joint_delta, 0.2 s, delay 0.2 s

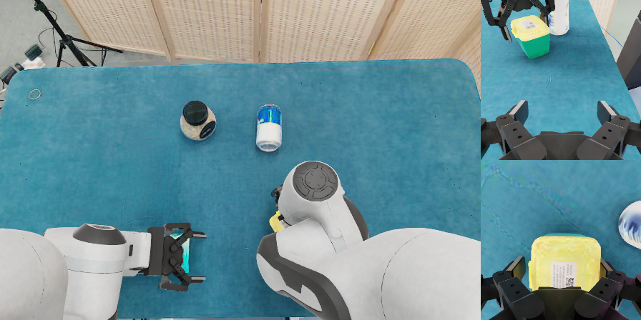R joints 8 14 11 -147 -9 161 35, 420 -89 48, 1 0 -100, -79 -61 0, 85. L joints -10 11 13 -159 -85 124 122, 318 115 63, 6 -80 -60, -100 -8 1, 85. Camera 256 1 884, 35 5 -94, 7 -100 -3

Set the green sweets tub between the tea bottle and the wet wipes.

R499494500494501499499499 L499491499495500502497501
